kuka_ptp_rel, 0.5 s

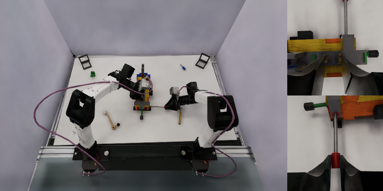R joints 5 98 46 -24 -68 -69, 275 -140 57, 3 93 -36, 99 -7 -8, 16. L joints -31 106 81 -38 43 53, 315 11 116, -6 -76 -65, -100 7 0, 32. Camera -184 -1 961, 51 1 -86, 0 -100 -1

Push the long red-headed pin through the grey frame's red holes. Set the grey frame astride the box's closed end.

R: PTP_REL {A1 3.64, A2 -0.57, A3 -1.68, A4 9.00, A5 1.32, A6 8.44}
R: GRIP(0.0)
L: PTP_REL {A1 0.00, A2 -0.02, A3 -0.03, A4 0.06, A5 -0.04, A6 -0.02}
L: GRIP(0.0)
